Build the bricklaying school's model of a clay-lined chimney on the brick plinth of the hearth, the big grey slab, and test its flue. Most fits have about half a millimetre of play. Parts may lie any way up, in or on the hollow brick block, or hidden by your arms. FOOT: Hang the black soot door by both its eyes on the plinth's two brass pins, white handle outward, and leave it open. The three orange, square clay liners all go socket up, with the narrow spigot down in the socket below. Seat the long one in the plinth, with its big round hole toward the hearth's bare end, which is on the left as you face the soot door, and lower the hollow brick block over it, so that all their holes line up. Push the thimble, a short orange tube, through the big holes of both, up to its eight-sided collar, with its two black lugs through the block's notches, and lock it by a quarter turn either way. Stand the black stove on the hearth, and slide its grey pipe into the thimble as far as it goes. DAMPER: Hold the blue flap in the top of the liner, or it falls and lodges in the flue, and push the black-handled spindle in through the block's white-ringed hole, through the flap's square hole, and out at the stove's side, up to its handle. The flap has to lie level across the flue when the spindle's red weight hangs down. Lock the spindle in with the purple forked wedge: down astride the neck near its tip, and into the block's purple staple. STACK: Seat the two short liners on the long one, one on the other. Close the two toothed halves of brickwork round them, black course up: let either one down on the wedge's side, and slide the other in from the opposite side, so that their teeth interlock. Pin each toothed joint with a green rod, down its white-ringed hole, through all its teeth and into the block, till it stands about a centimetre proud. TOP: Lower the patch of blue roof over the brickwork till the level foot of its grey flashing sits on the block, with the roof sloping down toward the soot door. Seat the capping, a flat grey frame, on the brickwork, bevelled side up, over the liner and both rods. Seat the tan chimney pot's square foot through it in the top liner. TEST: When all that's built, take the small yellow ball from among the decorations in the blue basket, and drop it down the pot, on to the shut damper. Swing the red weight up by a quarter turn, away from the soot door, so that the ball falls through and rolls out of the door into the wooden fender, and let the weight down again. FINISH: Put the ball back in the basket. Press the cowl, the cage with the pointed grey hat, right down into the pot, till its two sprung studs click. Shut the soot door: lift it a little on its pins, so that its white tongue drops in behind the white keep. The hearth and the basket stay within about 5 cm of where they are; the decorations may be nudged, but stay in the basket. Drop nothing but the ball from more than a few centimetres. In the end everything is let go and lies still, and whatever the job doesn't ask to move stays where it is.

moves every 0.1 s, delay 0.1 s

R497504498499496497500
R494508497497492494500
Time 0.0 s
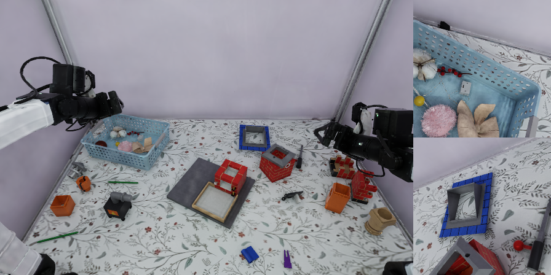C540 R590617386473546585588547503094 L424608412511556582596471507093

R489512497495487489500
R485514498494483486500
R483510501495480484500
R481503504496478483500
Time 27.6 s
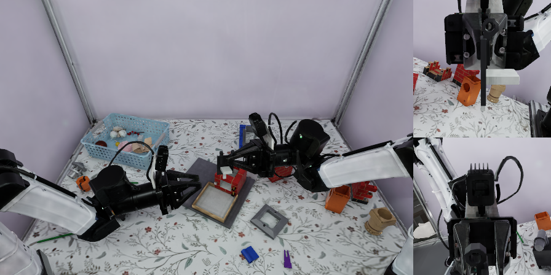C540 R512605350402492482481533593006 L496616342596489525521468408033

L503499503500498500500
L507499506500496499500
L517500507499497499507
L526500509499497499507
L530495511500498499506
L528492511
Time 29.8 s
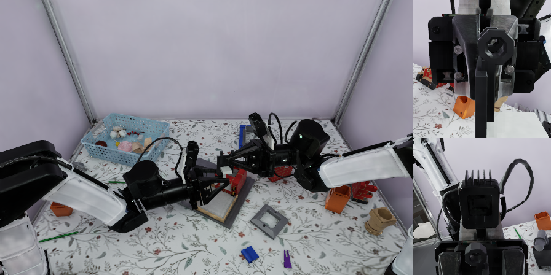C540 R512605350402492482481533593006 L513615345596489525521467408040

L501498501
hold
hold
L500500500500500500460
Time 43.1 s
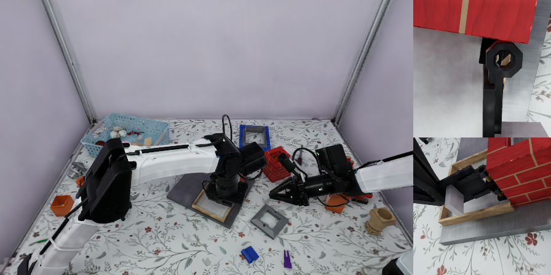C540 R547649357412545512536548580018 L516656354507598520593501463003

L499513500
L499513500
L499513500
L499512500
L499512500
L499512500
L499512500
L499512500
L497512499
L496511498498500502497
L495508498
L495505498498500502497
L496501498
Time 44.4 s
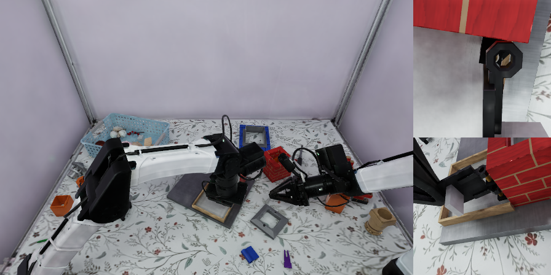C540 R547649357412545512536548580018 L516656354507598520593501463003

L497498499
L498497499
L499496499498500501497
L498496499
L498497499
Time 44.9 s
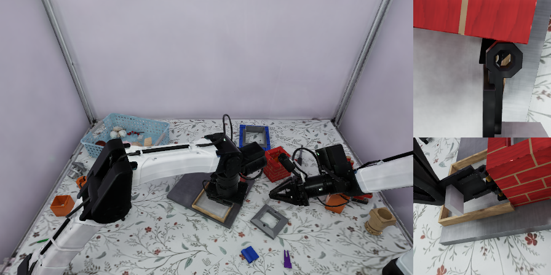C540 R547649357412545512536548580018 L516656354506598520593502462003

L499497499
L499497499
L499497499
L499497499
L501497499
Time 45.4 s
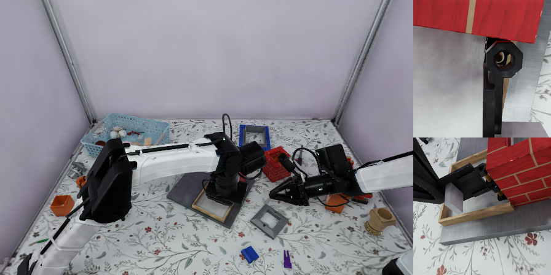C540 R547649357412545512536548580018 L516656354506598519593502463003

L501498499
L502498499
hold
hold
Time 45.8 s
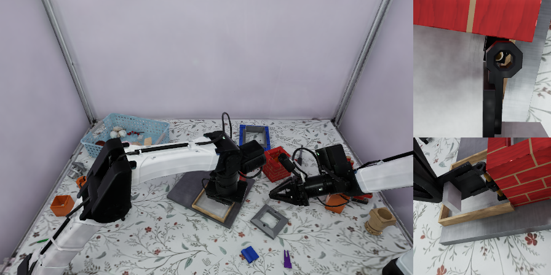C540 R547649357412545512536548580018 L516655354506598518593501463003

hold
L500505500
L501510501
L501513501
L501517500
L499516500
L499514500
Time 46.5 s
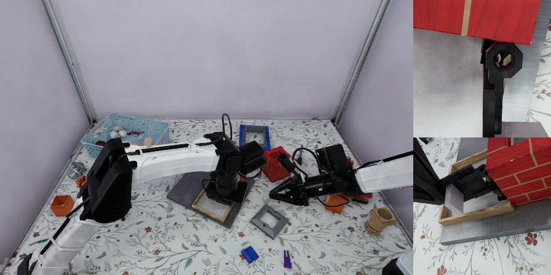C540 R547649357412545512536548580018 L516656354507598518593501462003

L499514500
L499514500
L499513500
L499514500
L499514500
L499514500
L499513500
L499514500
L499514500
L499513500
L499513500
L499513500
L499514500
L499513500
L499513500
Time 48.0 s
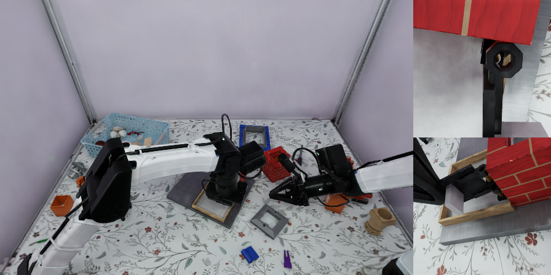C540 R547649357412545512536548580018 L516656354507598519593500462003

L499513500
L498512499
L496511498499500502497
L496508498
L496505498
L497502498
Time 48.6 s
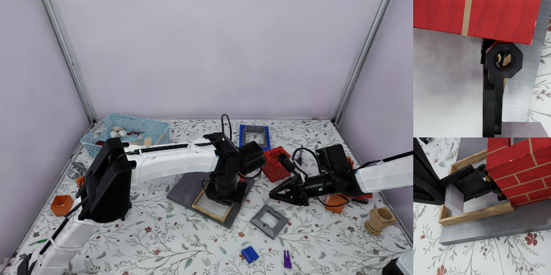C540 R547649357412545512536548580018 L516656354507598519593500462003

L497499499
L498498499
L499496500500500501497
L499497500
L499497500
L499497500
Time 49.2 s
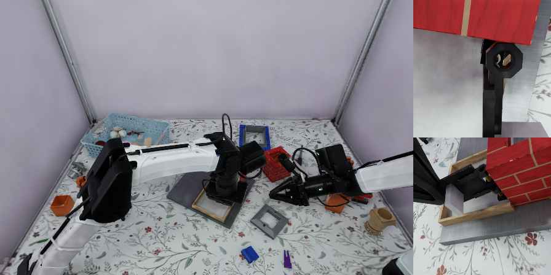C540 R547649357412545512536548580018 L516656354507598518593501462003

L499497499
L499497500
L499497500
L499497500
L499497500
L499497500
L499497500
L500497500
L501497501
L502498501
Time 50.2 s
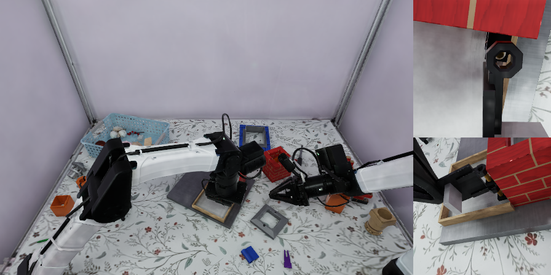C540 R547649357412545512536548580018 L516656354506598518593502462003

L501498501
hold
L501498501
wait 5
L501503501
L501507501
L501511501
L500515500
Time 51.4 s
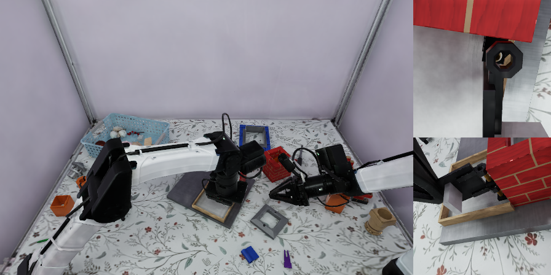C540 R547649357412545512536548580018 L516656354506598518593501462003

L499515500
L499513500
L499513500
L499513500
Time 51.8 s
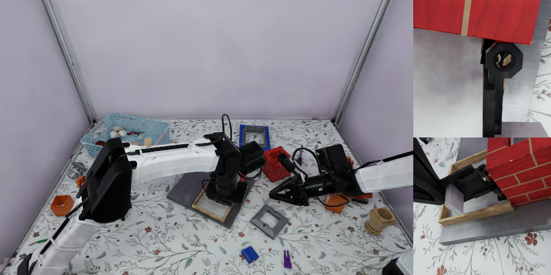C540 R547649357412545512536548580018 L516656354507598519593501462003

L499513500
L499513500
L499512500
L500512500
L499512500
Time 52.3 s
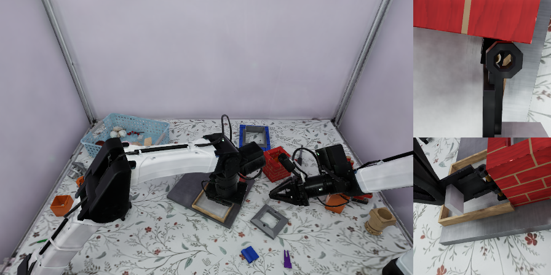C540 R547649357412545512536548580018 L516656354507598520593501462003

L499512500
L500512500
L500512500
L500511500
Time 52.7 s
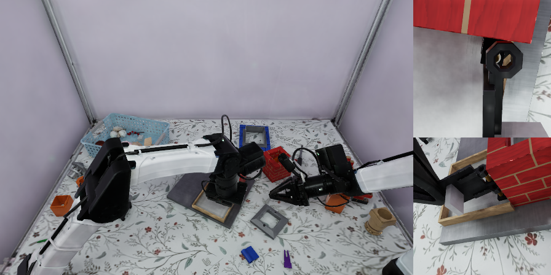C540 R547649357412545512536548580018 L516656354507598520593501462003

L500511500
L500512500
L500511500
L500511500
L498510499
L496509498498500503497
L496507498498500503497
L496504498497500503497
L497501498497500502497
L498498499498500502497
L498496499
L499495499
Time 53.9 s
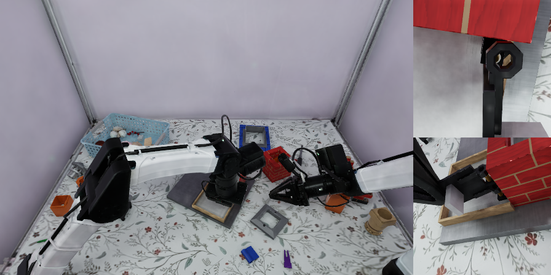C540 R547649357412545512536548580018 L516656354507598520593501462003

L499495500
L499496499
L499496499
L499496500
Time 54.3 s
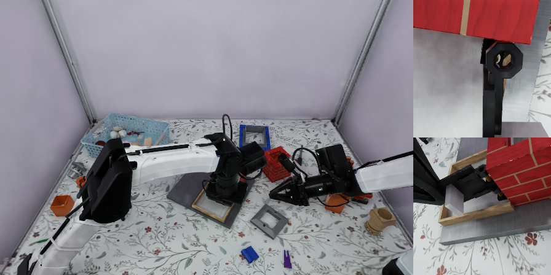C540 R547649357412545512536548580018 L516656354506598519593501462003

L499496500
L499496499
L499496499
L499497499
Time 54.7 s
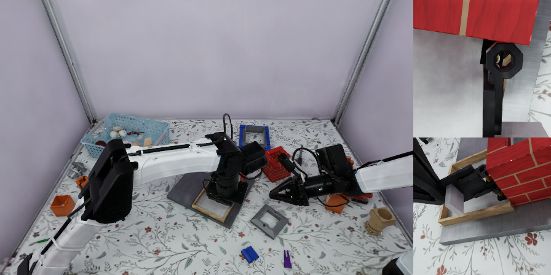C540 R547649357412545512536548580018 L516656354505598519593502462003

L499497499
L499497499
L500498499
L500498499
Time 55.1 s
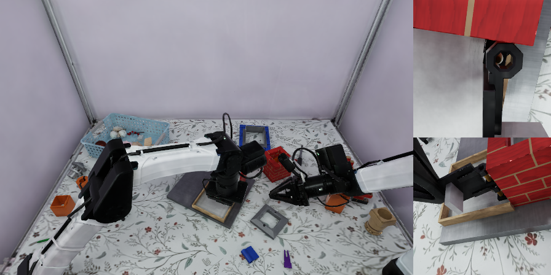C540 R547649357412545512536548580018 L516656354505598518593502462003

L500498499
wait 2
L500503500
L501508500
L501511500
L501515500
L500515499
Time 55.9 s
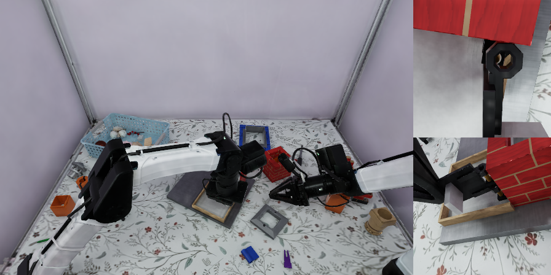C540 R547649357412545512536548580018 L516656354506598518593502462003

L500513500
L500513500
L500513500
L500513500
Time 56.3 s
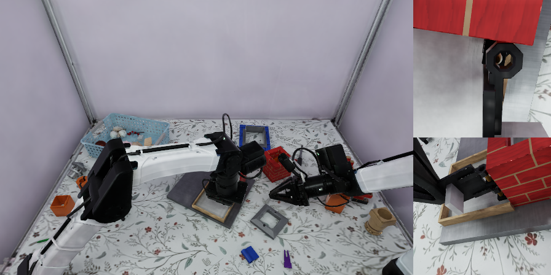C540 R547649357412545512536548580018 L516656354506598518593501462003

L500513500
L500513500
L500513500
L500513500
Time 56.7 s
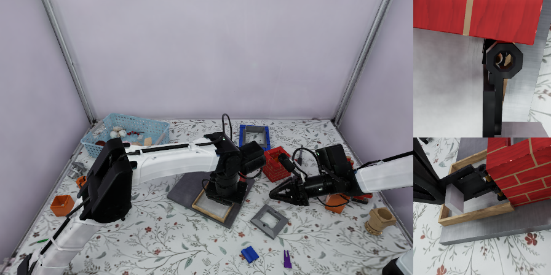C540 R547649357412545512536548580018 L516656354506598518593501462003

L500513500
L500512500
L500513500
L500513500
L500513500
L500512500
L499512499
L497511498499500501497
L497508498
L497505498
L498501498
L498499499
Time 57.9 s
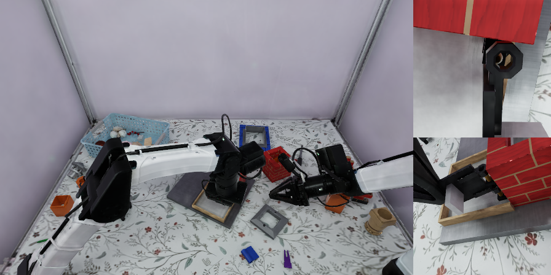C540 R547649357412545512536548580018 L516656354507598519593501462003

L499497499
L500496500
L501496500
hold
hold
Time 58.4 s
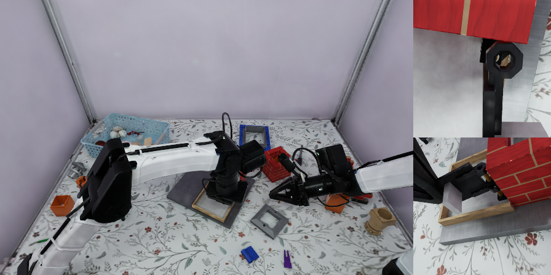C540 R547649357412545512536548580018 L516655354506598518593501462003

hold
hold
hold
hold
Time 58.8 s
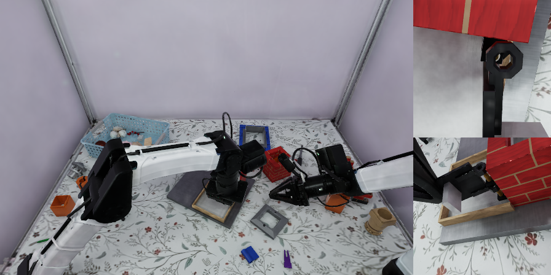C540 R547649357412545512536548580018 L516655354506598518593501462003

hold
hold
hold
L501505500
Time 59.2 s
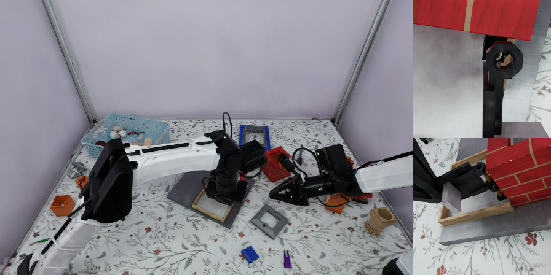C540 R547649357412545512536548580018 L516655354505598518593502462003

L501510501
L501513501
L501516501
L500515500
L499514500
L499513500
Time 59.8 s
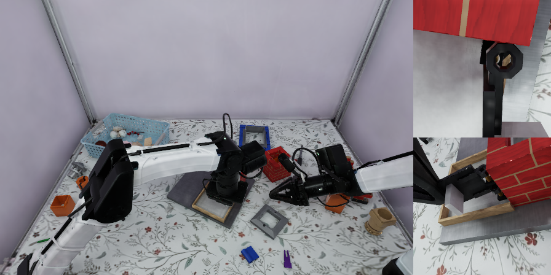C540 R547649357412545512536548580018 L516656354506598518593501462003

L499513500
L499513500
L499513500
L499513500
L499513500
L499513500
L499513500
L499513500
L499513500
L499513500
L499513500
L499513500
L498513499
L497512498
L497510498
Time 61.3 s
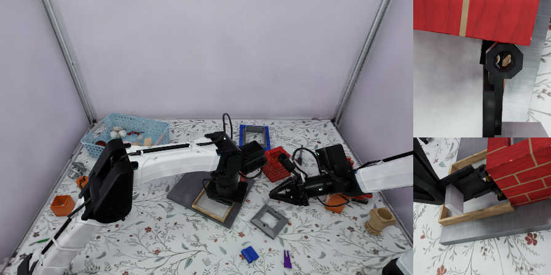C540 R547649357412545512536548580018 L516656354506598518593501462003

L497507498
L497504498
L498502498
L499500499
L500497500
L499497500
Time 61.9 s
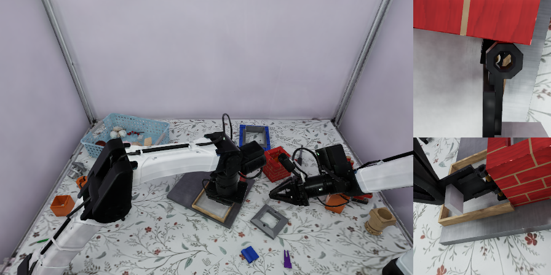C540 R547649357412545512536548580018 L516656354506598518593501462003

L499497500500500499497
L497498500
L496498500
L497497500
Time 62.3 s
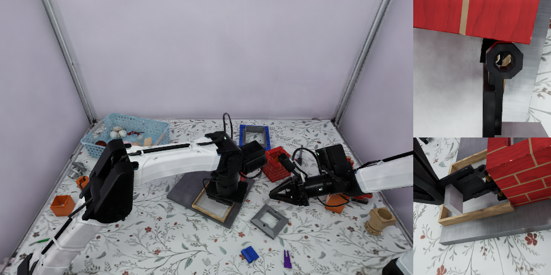C540 R547649357412545512536548580018 L516656354505598517593502462003

L497497500
L497497500
L497497500
L497497500
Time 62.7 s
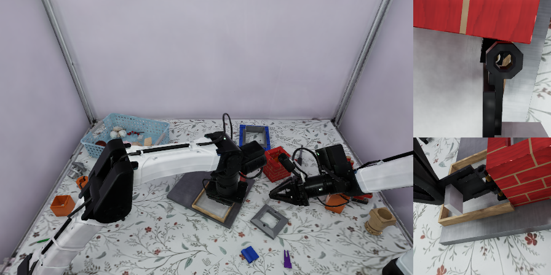C540 R547649357412545512536548580018 L516656354506598518593501462003

L497497500
L497497501
L498497500
L500495500
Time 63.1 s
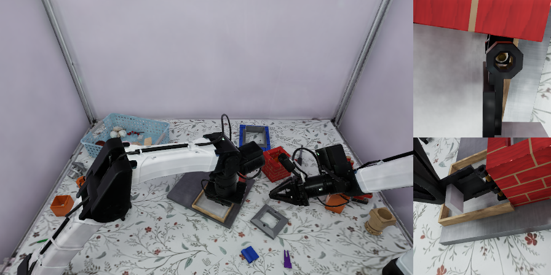C540 R547649357412545512536548580018 L515657354506598517593501462003

L500494500
L500494500
L500494500
L500495500
L501496500
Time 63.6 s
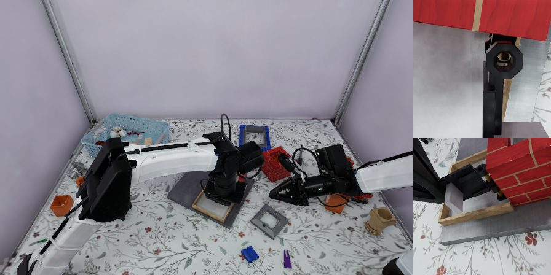C540 R547649357412545512536548580018 L515656354506598517593501462003

L501497500
L502499501
L502499501
L502499501
L502499501
L502499501
L502499501
L502499501
L502499501
hold
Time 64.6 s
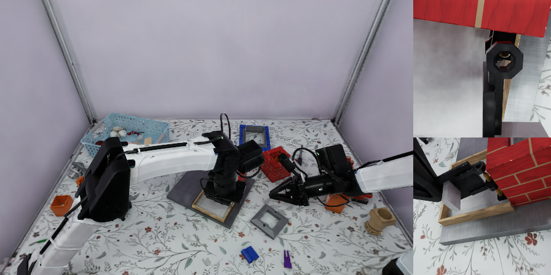C540 R547649357412545512536548580018 L515656354506598517593501462003

hold
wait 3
L501502500
L502502501
L502504501
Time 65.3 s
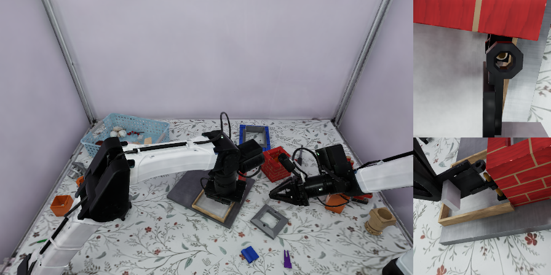C540 R547649357412545512536548580018 L516655354507598518593500462003

L501507501
L501509500
L500510500
L500511500
L499512500
L499512500
L499512499
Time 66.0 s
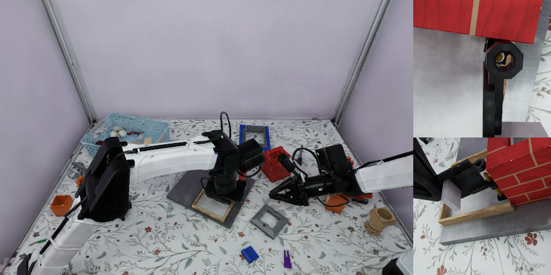C540 R547649357412545512536548580018 L516655354507598518593500462003

L499510499
L499510499
L499510499
L499510499
L499508499
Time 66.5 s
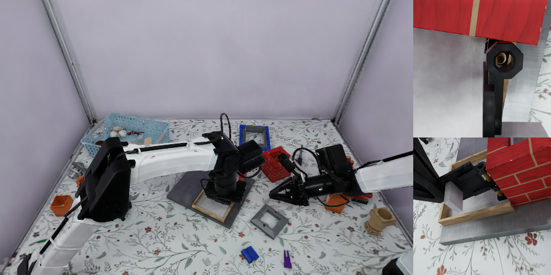C540 R547649357412545512536548580018 L516656354507598518593500462003

L499505499
L499504500
L500502500
hold
